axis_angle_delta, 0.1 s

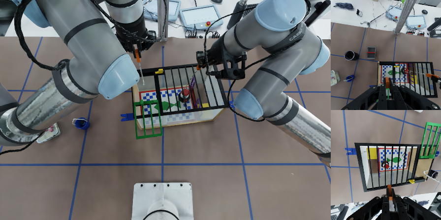R 555 -161 306, 28 26 -92, -12 96 23, 12. L 542 75 385, 15 3 -99, 13 -99 -1, 12. Camera 186 -8 796, 35 -2 -94, -1 -100 1

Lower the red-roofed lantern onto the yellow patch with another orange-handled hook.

right position: -0.3 1.3 0.7; rotation: -0.99 -0.11 0.00 8.4; gripper: 0.0
left position: -2.3 3.5 3.2; rotation: 0.69 0.37 -0.62 0.2; gripper: 0.0
